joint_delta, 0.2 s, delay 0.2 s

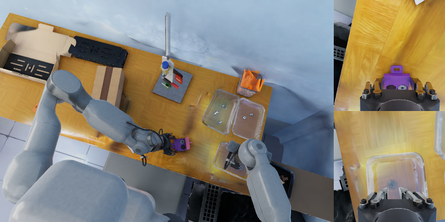R joints 47 2 -101 110 7 -32 -65, 328 -417 47, -1 0 -100, 99 -16 -1, 27. L joints -16 -75 89 -108 79 -27 38, 323 -151 12, 20 -42 -88, 90 43 0, 58. Camera 123 -169 1282, 26 9 -96, 31 -95 0

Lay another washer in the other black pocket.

R471519480485527507559501 L500500500500500500500459
